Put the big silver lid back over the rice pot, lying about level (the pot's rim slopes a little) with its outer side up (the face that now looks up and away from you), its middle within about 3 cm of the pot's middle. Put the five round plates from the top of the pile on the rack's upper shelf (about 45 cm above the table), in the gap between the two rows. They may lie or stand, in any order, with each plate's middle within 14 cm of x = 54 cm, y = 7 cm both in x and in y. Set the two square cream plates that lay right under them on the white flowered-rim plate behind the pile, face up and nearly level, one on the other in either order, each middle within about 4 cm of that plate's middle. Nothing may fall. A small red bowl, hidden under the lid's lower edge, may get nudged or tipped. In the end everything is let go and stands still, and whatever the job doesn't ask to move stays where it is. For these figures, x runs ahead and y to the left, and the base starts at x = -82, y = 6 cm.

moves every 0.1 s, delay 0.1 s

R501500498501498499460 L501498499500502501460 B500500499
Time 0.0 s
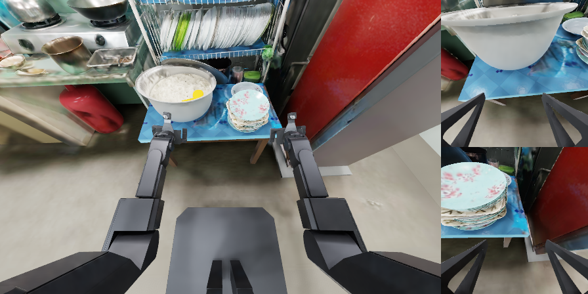C560 R574631351510553584599484499093e580607234 L441630351493553585599515499093e433607233

R501502495501496498460 L503499497499503503460
R503502491503493496462 L504493496498507507460
R507502486505489493483 L506486495499511509468
R509506480506486492500 L506480494500513512485
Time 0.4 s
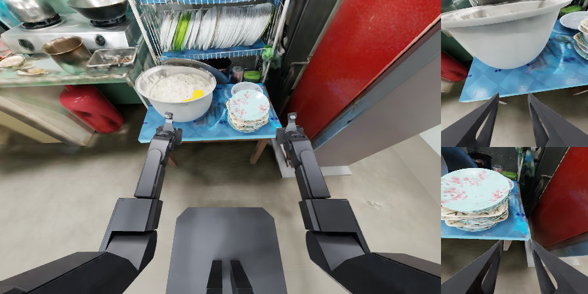C560 R574630351504547588598480506047e584605231 L443628350497555584597520490039e429606233

R509506479506485491500 L506479493499514514500
R509505479506484490500 L510479492499515513500
R508504480507484490500 L509478493500515513500
R509505480507484490500 L509478493499515514500
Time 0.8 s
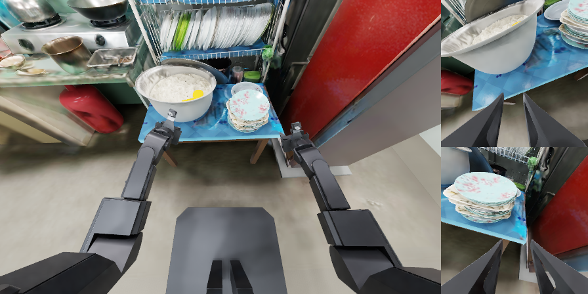C560 R577628344487534593591466525047e597600224 L446621346504559581587538469033e419602234

R508507479506484491500 L509478492499515514500
R508508478505484490500 L509474496500516513500
R510510478505485490500 L509472497501515513500
R510511477505484490500 L509472497501515513500
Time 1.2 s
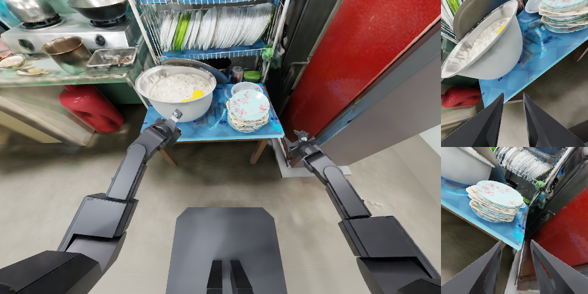C560 R579626339471524593581453537047e607595221 L448615344508562578573550453033e411598237

R509512478505484490500 L511475495500516513500
R511512478505485490500 L510475496500516513500
R510511478505485491500 L509474496500515513500
R510512477505485490500 L510474495499515512500
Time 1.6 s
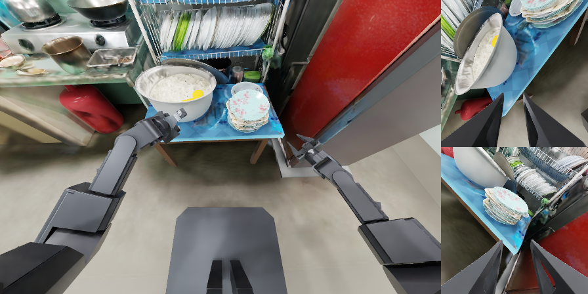C560 R580626333453516587565439546047e615588221 L451608341512567574551560438033e403591243

R511511478505485490500 L511475495499515512500
R511511478504485491500 L509475496500515513500
R512511478505485490500 L509476495500515513500
R512510479505485490500 L509476495500515513500
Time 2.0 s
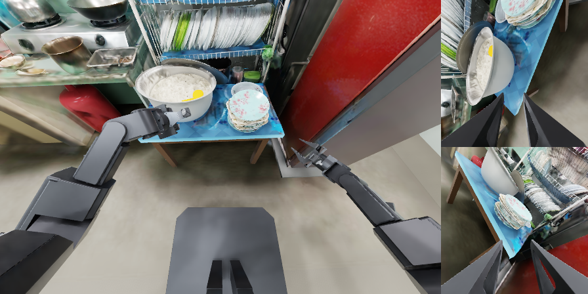C560 R582627326437512577546426550047e621583221 L454600338514572568526564428033e398584251

R511509480505485490500 L509477495500516512500
R511508480506485490500 L509477495500515512500
R512506482506485491500 L508477495499515513500
R513505484506485491500 L509479496499514512500
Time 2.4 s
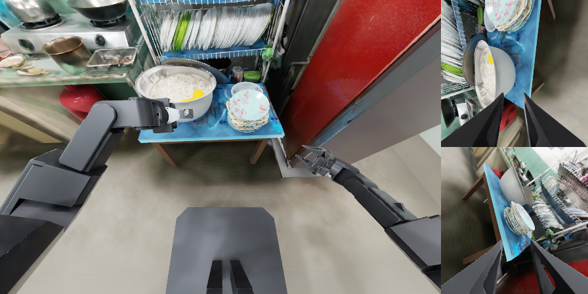C560 R584628318423512562525416548047e625578223 L458593335515577562499563422033e394576259

R513504485507486490500 L506481498501512511500
R513505484507486490500 L504488497500508507500
R512506482506485491500 L503492497500505505500
R512505483506485491500 L502495498500503503500e493485507
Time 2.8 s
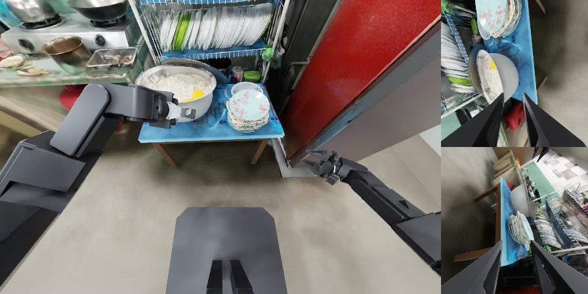C560 R587628311411515543503408538047e628575226 L460587334514579560484562423033e393570266

R513504484506485490500 L502497499e492486504
R513504484507486490500 L498498499
R513504484507486491500
R512504483506485491500 L501499499
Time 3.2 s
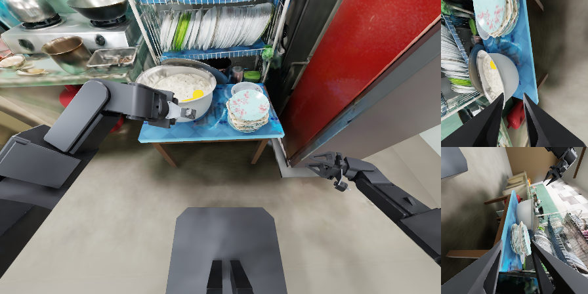C560 R589628305406520528487404526047e630572229 L459587334513579560483561423033e391567267

R513504483506485490500e510485512 L501499499
R513502485506487491500e511482513 Le495491501
R514503485504488491500 Le494490502
R510504488503491493500 L498498500
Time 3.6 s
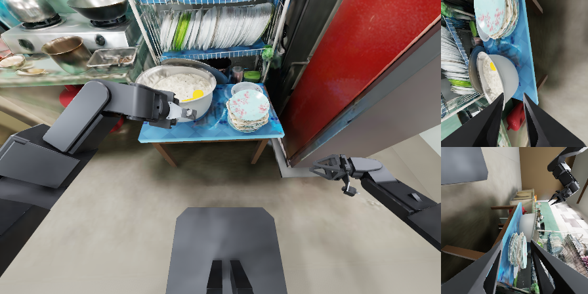C560 R592628299405528512473404511047e632569232 L460587334514579560482561423033e391566267

R506504493501495496500
R506503493501495496500e506488510 L502499501
R507502492502494495500e507485512
R511502490501492494500
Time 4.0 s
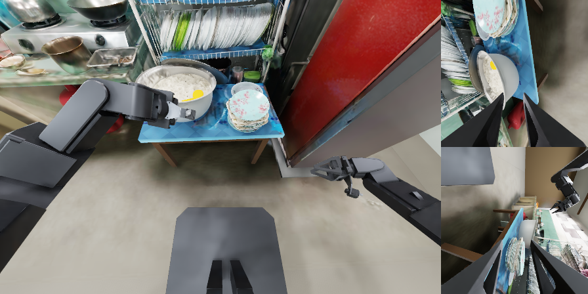C560 R593628297405532505468405503047e633566234 L459587334513579560482561423033e390564268

R510502493501495496500 Le496492501
R506504494501497497500 Le495491501
R505504493501496496500e505489509 L497501499
R505504494499497497500e505489509 L497501500
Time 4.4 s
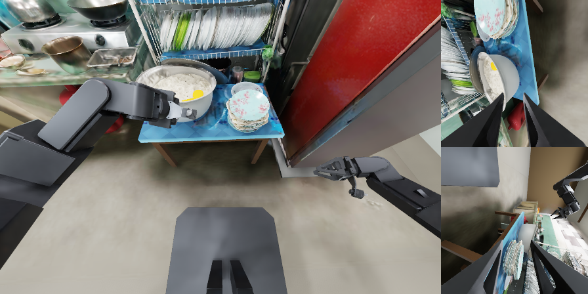C560 R593629295406535500465406498047e634564236 L460587334514579560482561423033e389563268

R508502496498499497500
R507501499
R505501497
R505501497
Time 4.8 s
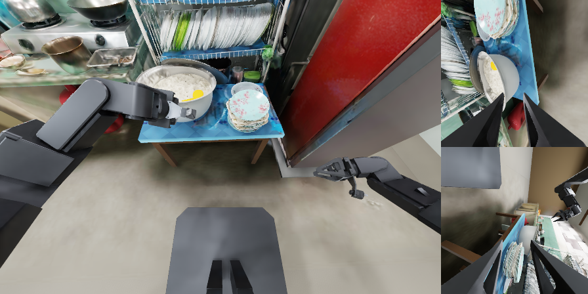C560 R594629295406535500465407498047e635562238 L460587334514579560482562423033e389563268

R505502496
R504501497
R502501498
R502501499
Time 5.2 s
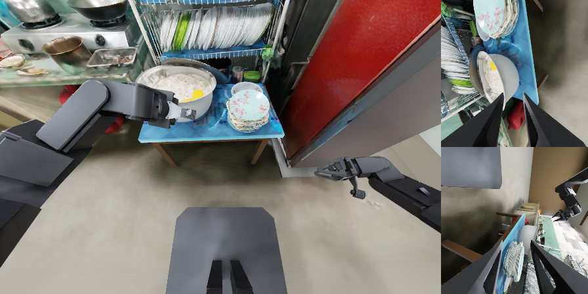C560 R595629295407536501464407498047e635562238 L460587334514579560482561423033e389563268

hold
hold
B505501500
B510501500
B515501500
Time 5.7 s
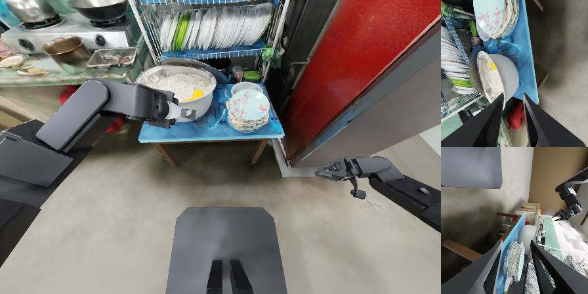C560 R595629295407536501464407499047e635562239 L460587334514579560482561423033e389563269

B518502501
B520502501
B520502501
B521502500
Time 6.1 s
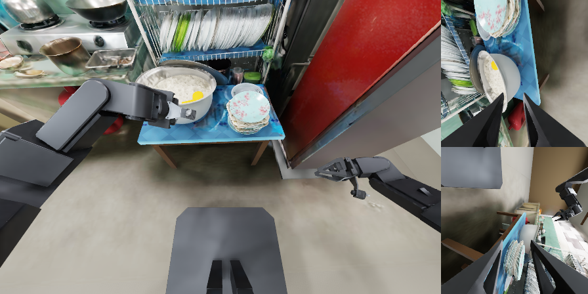C560 R596628295407536501464407499047e636561238 L461586336514579560481561423033e390561270

B521503501
B521503501
B521503501
B521503501
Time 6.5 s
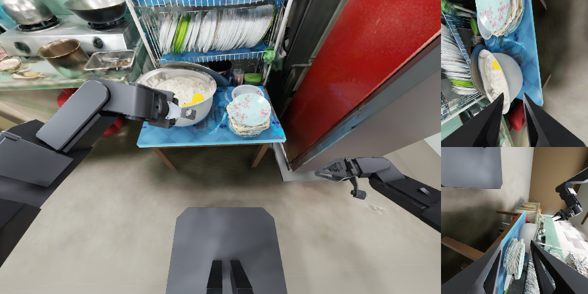C560 R599628295407536501464407499047e639561238 L464586336514579560481561423033e393562270

B520503501
B520502501
B520502501
B520502501
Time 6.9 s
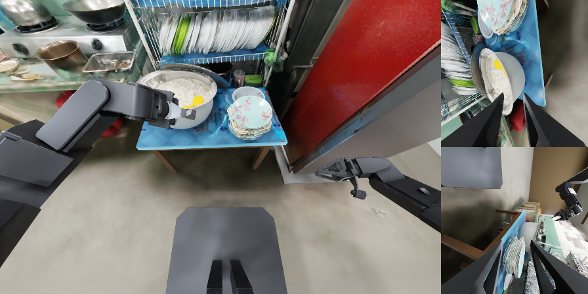C560 R594624292407536501464407499047e633557235 L459582332514579560481561423033e387558267

B521503501
B521503501
B521503501
B521503501
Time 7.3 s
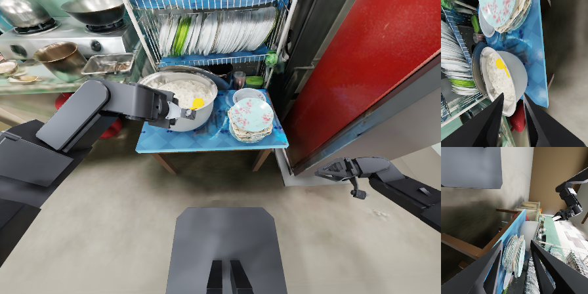C560 R596632299407536501464407499047e636565242 L461590340514579560481561423033e390565274

B521503501
B521502501
B520502501
B520502501
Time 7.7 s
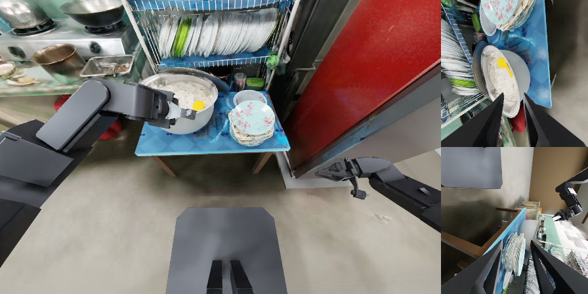C559 R596628299407536501464407499047e636561242 L461586339514579560481561423033e390562273

B520503501
B520503501
B521503501
B521503501
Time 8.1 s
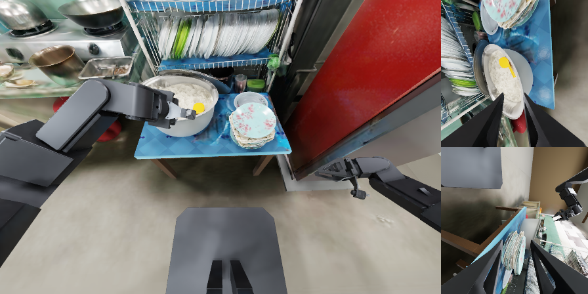C559 R599626296407536502464407499047e638559239 L464584337514579560481561423033e392560272

B521502501
B521502501
B521502501
B520503501
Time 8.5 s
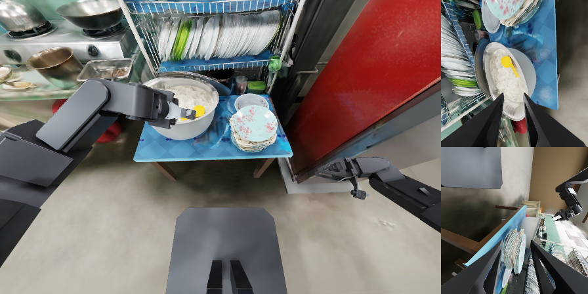C560 R597628296407536501464407499047e637561239 L462586336514579560481561423033e391562270

B520503501
B520503501
B521503501
B521503502
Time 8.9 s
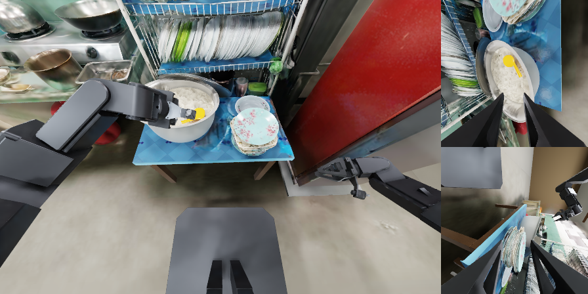C561 R600627294407536501464407499047e640560237 L465585333514579560482561423033e394561268

B521503501
B521502501
B521502501
B520502501
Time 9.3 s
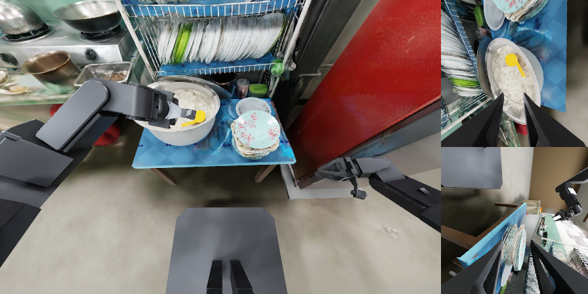C560 R597627297407536501464407499047e637560240 L462585337514579560481561423033e390561271

B520503501
B520503501
B521503501
B521503502
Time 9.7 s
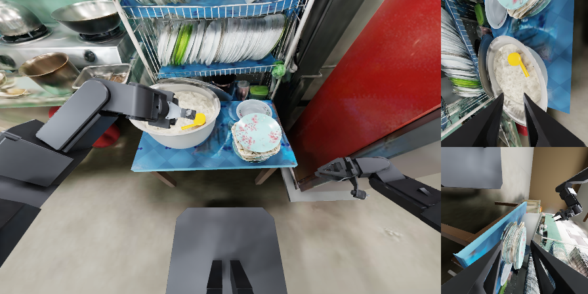C560 R598625296407536500464407498047e638558239 L462583335513579560482561423033e392558269

B521503502
B521502501
B521502501
B520502501
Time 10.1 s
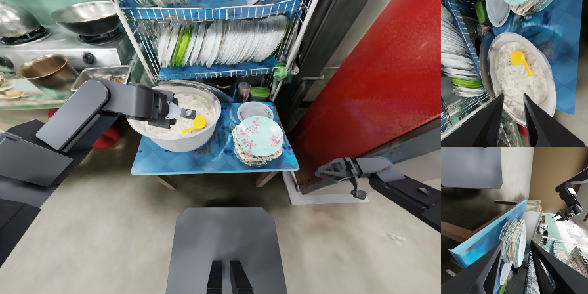C560 R594632292407536501464407499047e634565234 L459590332514579560481561423033e388566266

B520503501
B520503501
B521503501
B521503501
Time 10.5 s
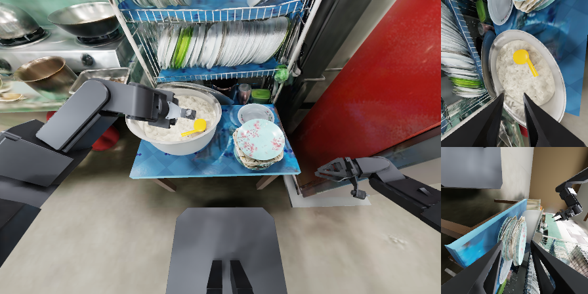C560 R595629295407536501464407499047e636561238 L460587334514579560482561423033e389562268

B521502501
B521502501
B521502501
B520503501
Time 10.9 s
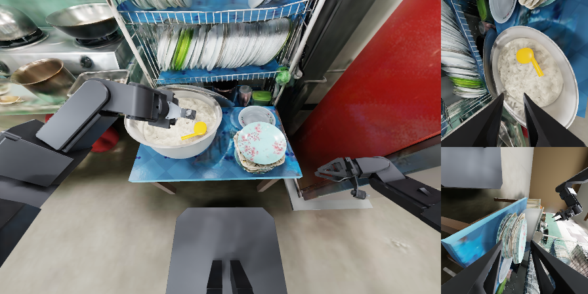C560 R595627294407536501464407499047e636560237 L460585334514579560482561423033e389561268

B520503501
B520503501
B521503501
B521503502
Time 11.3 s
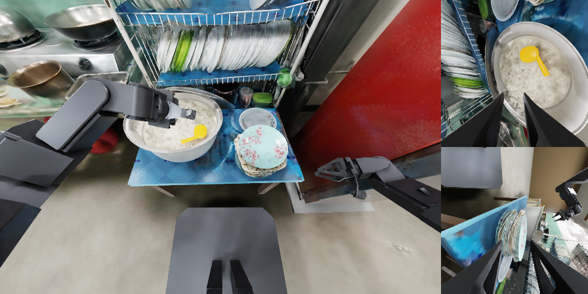C560 R596627298407536500464407498047e636560241 L460585337513579560482561423033e390561270

B521503501
B521502501
B521502501
B520502501
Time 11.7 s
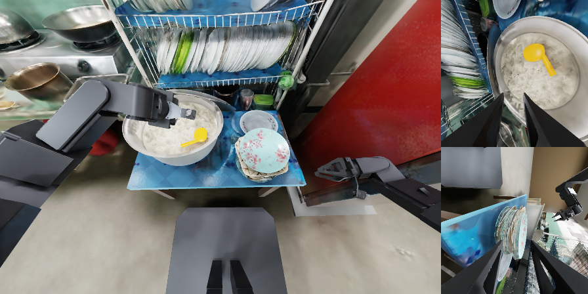C560 R597629295407536501464407499047e637561238 L462587335514579560481561423033e391562269

B520503502
B520503501
B521503501
B521503501
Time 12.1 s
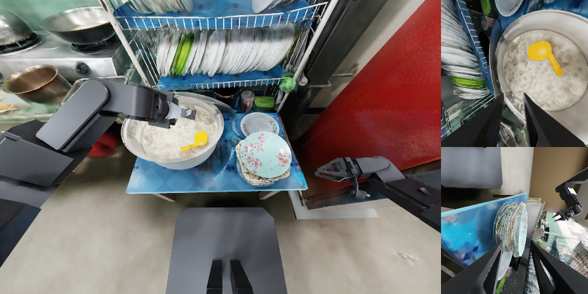C559 R597631299407536500464407498047e638564242 L462589337513579560482561423033e392564271

B521502501
B521502501
B521502501
B520503501
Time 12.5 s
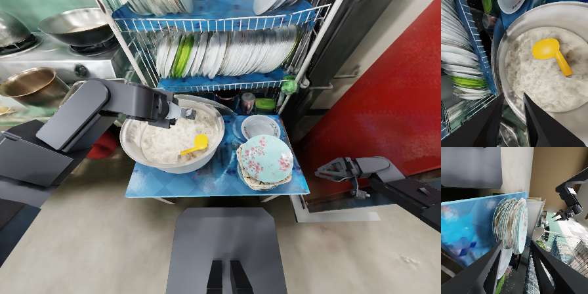C560 R598630299407536500464407498047e638563242 L462588337513579560482561423033e392564271

B520503501
B520503501
B521503501
B521503501
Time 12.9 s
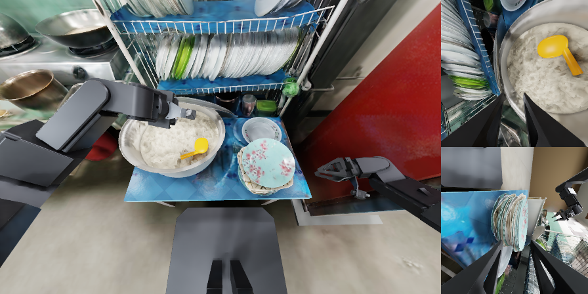C560 R595630292407536501464407499047e635562235 L460588333514579560481561423033e389563267

B521502502
B521502502
B521502501
B520503501
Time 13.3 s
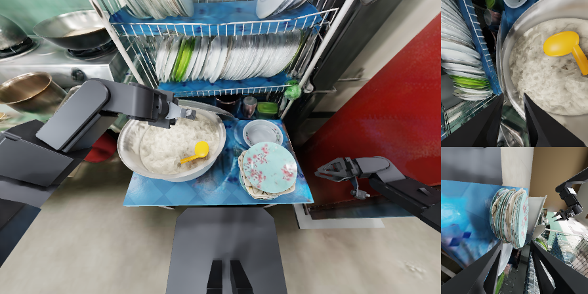C560 R596627295407536501464407499047e636560238 L461585335514579560481561423033e390561270

B520503501
B520503501
B521503501
B521502501
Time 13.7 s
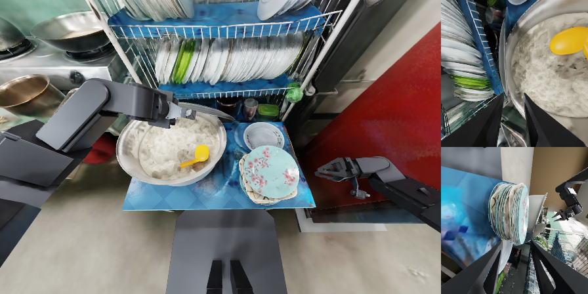C560 R596629294407536501464407499047e636561237 L461587334514579560481561423033e390562269

B521502501
B521502501
B516502501
B511502501
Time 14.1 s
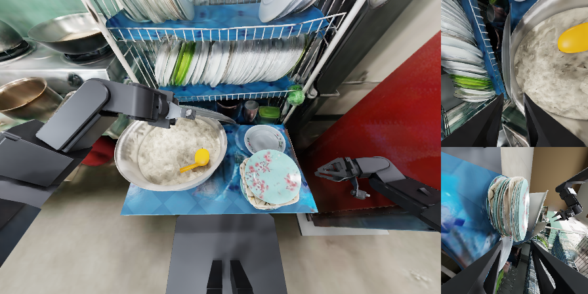C561 R597629295407536499464407498047e638562238 L462587333513579560483561423033e392563265

B506502501
hold
hold
hold
